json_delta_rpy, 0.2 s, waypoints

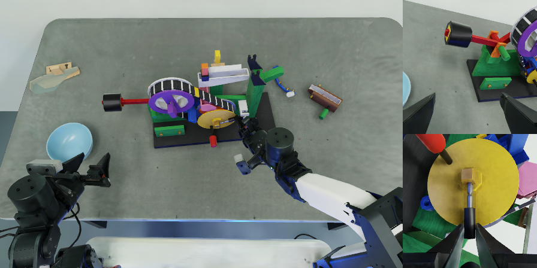R 382 -80 125, 79 51 -34, 16 37 92, 12. L 239 272 201, 87 -24 -43, -12 -95 29, 69. Camera -2 7 851, 43 2 -90, 2 -100 -1

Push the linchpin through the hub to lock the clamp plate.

{"right": {"position": {"x": -1.1, "y": 7.6, "z": -2.7}, "rotation": {"roll": 0.0, "pitch": 0.2, "yaw": 0.3}, "grip": 0.00}, "left": {"grip": 0.80}}
